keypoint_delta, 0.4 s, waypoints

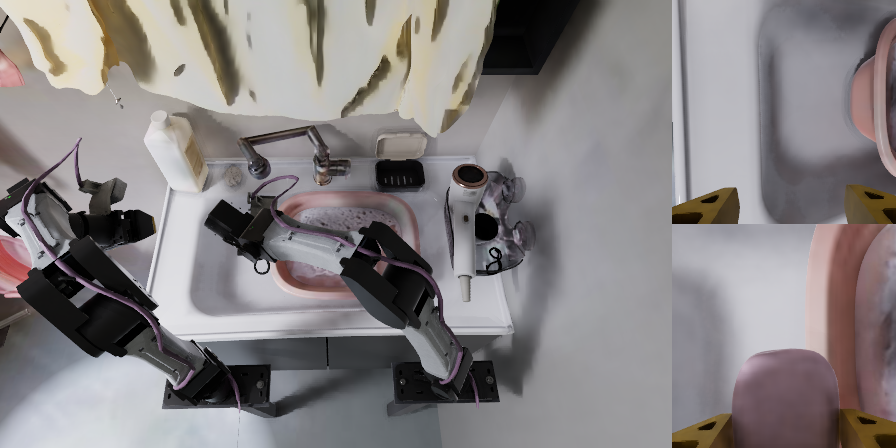R -155 840 401, -11 88 46, 99 11 2, 43. L -386 755 382, 43 81 40, 88 -48 3, 46. Camera 907, 1 88 47, 100 -1 0

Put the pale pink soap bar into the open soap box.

R640486525528482539515471537 L500500500496502500504498500
